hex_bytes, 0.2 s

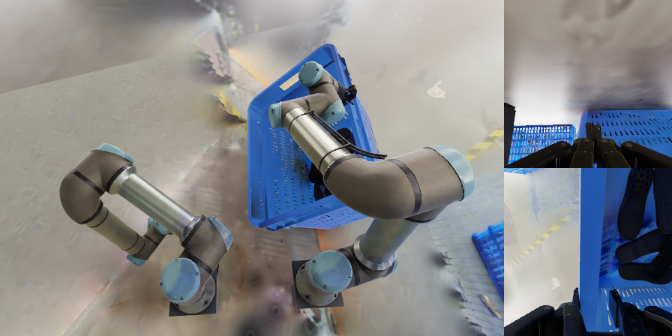R 365 806 786, 61 73 30, -76 65 -3, 33. L -188 1333 461, 90 42 10, -10 -3 99, 2. Camera 1458, -1 85 52, 100 1 0

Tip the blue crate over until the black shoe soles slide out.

7C39047248688197E69E6800800800800800800FA4
